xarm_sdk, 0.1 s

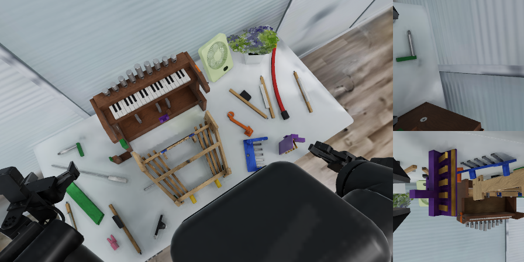R 91 -440 86, 91 42 0, 0 0 100, 32. L 462 335 213, 78 -22 -59, -26 -96 1, 107. Camera 163 28 848, 26 -16 -95, -52 -85 0
right.set_servo_cartesian([90.8, -440.4, 85.7, 90.0, -0.2, 114.5])
right.set_gripper_position(257)
left.set_servo_cartesian([461.6, 334.6, 213.4, 179.0, -54.0, -14.5])
left.set_gripper_position(850)

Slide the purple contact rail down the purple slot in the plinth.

right.set_servo_cartesian([92.3, -440.5, 83.4, 89.9, 0.0, 114.7])
right.set_gripper_position(256)
